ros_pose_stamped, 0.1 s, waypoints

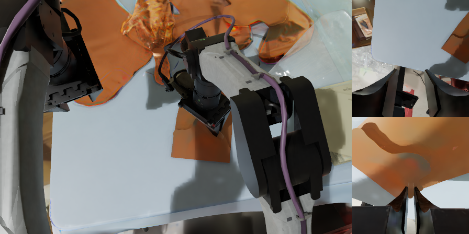R 374 -27 38, 1 7 -100, 79 -62 -3, 9. L 297 211 284, 42 19 -89, 42 -91 0, 41. Camera 2 6 721, 51 8 -86, 4 -100 -7
right_pose: {position: {x: 0.3740, y: -0.0274, z: 0.0376}, orientation: {x: -0.899, y: -0.436, z: -0.018, w: 0.028}}
right_gripper: {position: 0.0086}
left_pose: {position: {x: 0.2974, y: 0.2107, z: 0.2840}, orientation: {x: -0.948, y: -0.211, z: -0.233, w: 0.051}}
left_gripper: {position: 0.0405}

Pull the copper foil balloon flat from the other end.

right_pose: {position: {x: 0.3439, y: -0.0203, z: 0.1054}, orientation: {x: -0.783, y: -0.567, z: -0.201, w: 0.157}}
right_gripper: {position: 0.0000}
left_pose: {position: {x: 0.2977, y: 0.2101, z: 0.2847}, orientation: {x: -0.948, y: -0.212, z: -0.233, w: 0.051}}
left_gripper: {position: 0.0402}
